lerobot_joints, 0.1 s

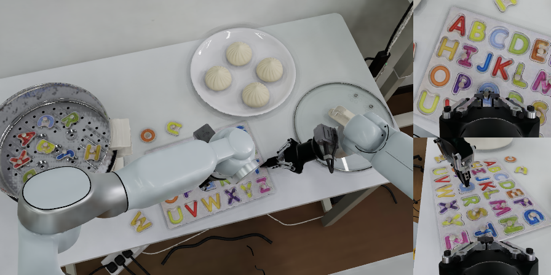R joints -30 36 -28 71 27 4 -52, 462 -221 14, 18 69 -70, 97 -24 1, 0. L joints 170 89 -102 -71 -159 -12 -73, 456 -58 20, 14 13 -98, 41 -91 -6, 8. Camera 118 33 1071, 40 -11 -91, -26 -96 0
{"right_j1.pos": -30.2, "right_j2.pos": 35.7, "right_j3.pos": -27.5, "right_j4.pos": 70.6, "right_j5.pos": 26.5, "right_j6.pos": 3.7, "right_j7.pos": -52.2, "right_grip.pos": 0, "left_j1.pos": 170.3, "left_j2.pos": 88.6, "left_j3.pos": -102.4, "left_j4.pos": -71.1, "left_j5.pos": -159.3, "left_j6.pos": -12.0, "left_j7.pos": -73.0, "left_grip.pos": 10}

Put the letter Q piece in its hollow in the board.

{"right_j1.pos": -30.2, "right_j2.pos": 35.8, "right_j3.pos": -27.7, "right_j4.pos": 70.5, "right_j5.pos": 26.4, "right_j6.pos": 3.4, "right_j7.pos": -52.2, "right_grip.pos": 0, "left_j1.pos": 170.5, "left_j2.pos": 87.8, "left_j3.pos": -102.3, "left_j4.pos": -72.5, "left_j5.pos": -158.7, "left_j6.pos": -12.8, "left_j7.pos": -72.1, "left_grip.pos": 0}
